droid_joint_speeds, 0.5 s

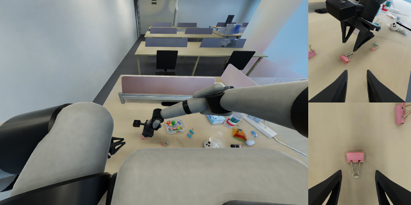R joints -56 -1 -102 -71 57 33 -3, 376 118 63, 5 34 -94, 99 -14 0, 47. L joints -9 85 -71 -94 54 -54 -38, 284 245 138, 47 -84 -28, -81 -53 24, 27. Torso joints 698. Base. Camera 63 60 690, 71 0 -71, 0 -100 0

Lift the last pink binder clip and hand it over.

[0.09, -0.08, 0.00, 0.10, -0.11, 0.01, -0.05, 0.46, 0.02, 0.00, 0.00, 0.01, 0.04, -0.03, -0.04, 0.70, 0.000, 0.000, 0.000, 0.000]
